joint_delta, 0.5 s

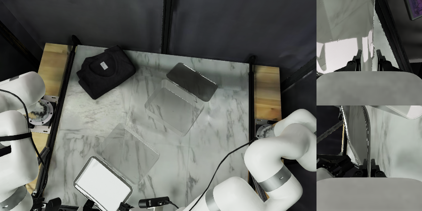R joints 43 52 -96 -85 52 -159, -357 87 59, 30 82 -49, 10 -54 -84, 6. L joints -61 35 -83 23 75 -225, -368 229 55, 58 -11 -81, -71 43 -56, 25. Camera -250 -28 1153, 30 2 -95, 11 -99 2

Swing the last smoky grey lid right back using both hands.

R503507492515507464495 L499491500498508504501
